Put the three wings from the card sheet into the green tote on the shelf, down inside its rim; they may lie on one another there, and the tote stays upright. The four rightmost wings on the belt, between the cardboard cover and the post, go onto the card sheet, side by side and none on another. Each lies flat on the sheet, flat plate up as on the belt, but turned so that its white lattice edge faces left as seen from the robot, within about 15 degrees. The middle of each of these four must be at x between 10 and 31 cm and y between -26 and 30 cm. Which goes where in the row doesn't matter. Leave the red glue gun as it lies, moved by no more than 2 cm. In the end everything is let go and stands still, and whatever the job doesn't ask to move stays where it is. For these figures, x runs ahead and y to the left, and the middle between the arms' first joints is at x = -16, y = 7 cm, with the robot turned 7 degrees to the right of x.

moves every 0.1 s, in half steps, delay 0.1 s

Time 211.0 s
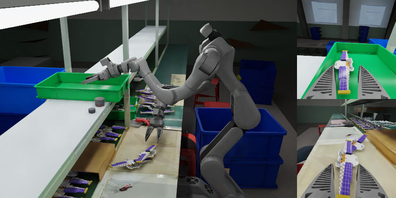C520 R503738687476549417404501529073e603664761 L394639707408535514513495599072e525643640

hold
hold
hold
R498522488
R497542480
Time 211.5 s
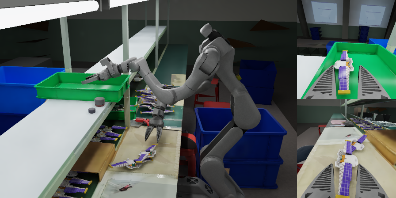C520 R503739686476549416404501529073e602665761 L394639707408535514513495599072e525643640

R495544480
R493524491
R495520493500502500500
R497524492
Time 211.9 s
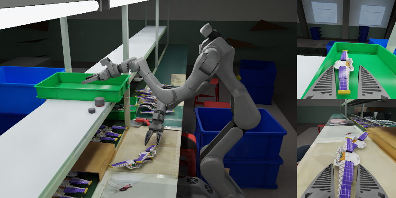C520 R502746684475549416404501529073e599666757 L394639707408535514513495599072e525643640

R499524490
R497518492
R497516494502502502500
R497514496
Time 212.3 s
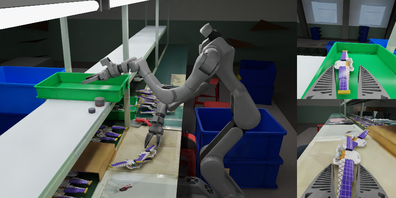C520 R501749682474549417405501530073e598666756 L394639707408535514513495599072e525643640

R501512496
R505514495
R499512496
R499512496
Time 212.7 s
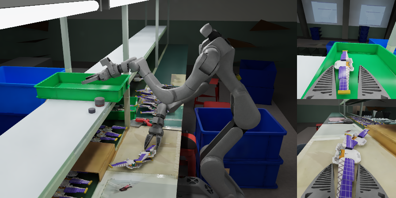C520 R502751681474549417405501531073e597666755 L394639707408535514513495599072e525643640

R500506498
hold
hold
hold
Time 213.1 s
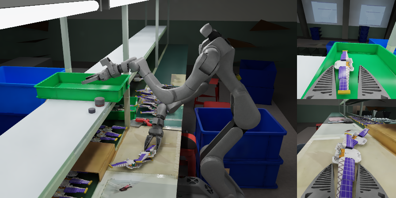C520 R502752681474549417405501531073e597666754 L394639707408535514513495599072e525643640

R500502500500500500460
R500502500500500500460
R500502500500500500460
R500502500500500500460
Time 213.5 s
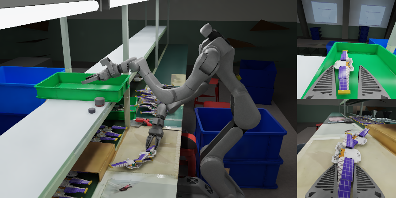C520 R502752681474549417405501531050e596666754 L394639707408535514513495599072e525643640

R500500500500500500460
R500500500500500500460
hold
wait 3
R500470502 L521498491503500504500
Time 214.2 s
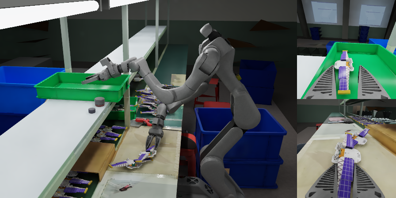C520 R502752681474549417405501531050e597666755 L394639707408535514513495599072e526644639

R500440502 L544496484505500509500
R506446501 L542504484503500508500
R510448501 L545504478503500510500
R507438505498502500490 L555492472506500513500
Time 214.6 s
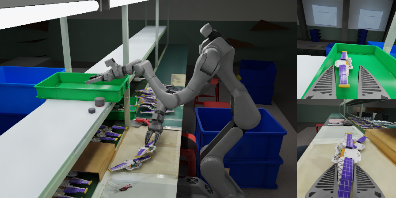C520 R500741681473549417405500531050e602666757 L403637705406529516515492599072e533650636

R503428508496506503490 L564492469506500513500e574552478
R507430507494506503490 L567494471506500511500e576548481
R505432507495506505490 L569496474507500509500
R503432510495506505490 L567494473506500511500
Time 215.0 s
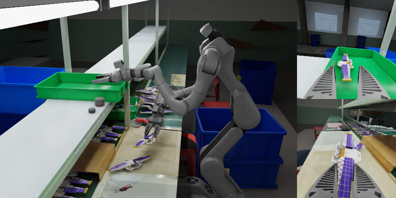C520 R499726683468546417406497534050e608664760 L415634700403519518516489598072e546658630

R501430510495506505490 L565496473504500512500
R501430510495508505490 L565496473503498510500
R501430510495508505490 L567496471505498507500e575522471
R503432510494508503490 L566496469505498507500e576518469
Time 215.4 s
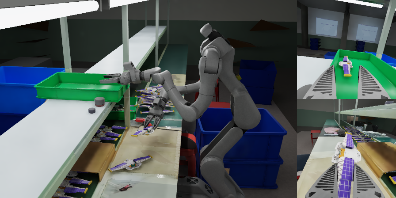C520 R497710686461541418409493540050e615662762 L430632694402511517516486598072e560663622

R499432510495508505490 L567500473505500507500
R499432510495508505490 L567500473505500507500
R499430510493508505490 L567502473503500508500
R499430510493508505490 L567502473503500506500
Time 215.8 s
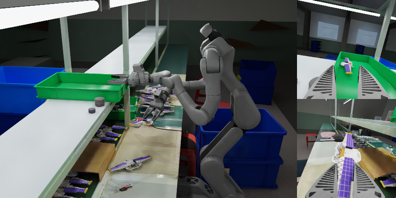C520 R496698688455537419411491545050e619661763 L441631689402505518517483597072e572665615

R499430510495508505490 L567504473503500506500
R497430510495508505490 L567502473503498506500
R497430510495508505490 L569504474503498504500e580486463
R495430511493508505490 L567504471503498504500e580482463
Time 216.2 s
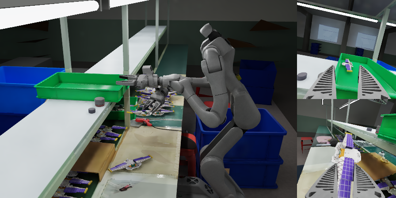C520 R494683691449533421414488550050e623660762 L454630684401501517516481597072e586663606

R495430511493508505490 L567506475505500503500
R493430511495510505490 L569508474
R491430511495510505490 L569508474502500502500
R491430511493508505490 L569508474
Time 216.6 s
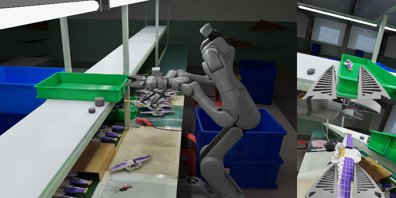C520 R492669694442528423418486556050e625660761 L467630679401498517517478596072e600657598

R488430514495510505490 L569510472502498500500
R486430516495510507490 L567510473
R482432517495510507490 L567514473501498496500e570446466
R478434519495512505490 L567516473e573442470
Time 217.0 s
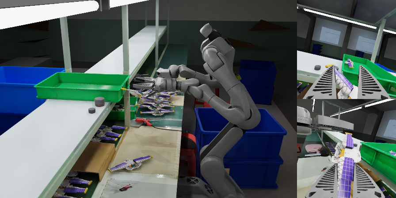C520 R489656697436523427423484562050e624661759 L480631673401498515515477596072e612648589

R471434520495514505490e477512481 L563526473501498494500
R465436523495514505490 L559534474499498492500
R455442528495514505490 L546546471498496488500
R452446529495514505490 L539556474498496488500e545456492
